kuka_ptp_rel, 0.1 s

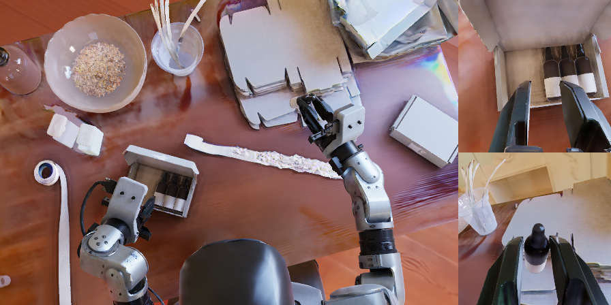R joints -14 -20 -5 -1 35 16 25, 346 -160 109, 90 40 -18, 33 -88 -34, 20. L joints -2 10 6 -46 50 69 -80, 211 156 69, 54 -36 -76, -51 -86 4, 24. Camera 118 11 1029, 16 -2 -99, -12 -99 0

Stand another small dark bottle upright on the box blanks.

R: PTP_REL {A1 -3.90, A2 2.11, A3 0.12, A4 3.67, A5 -3.39, A6 0.07, A7 -4.39}
R: GRIP(6.2)
L: PTP_REL {A1 -0.87, A2 0.48, A3 -1.45, A4 0.32, A5 -0.02, A6 3.79, A7 0.35}
L: GRIP(23.8)
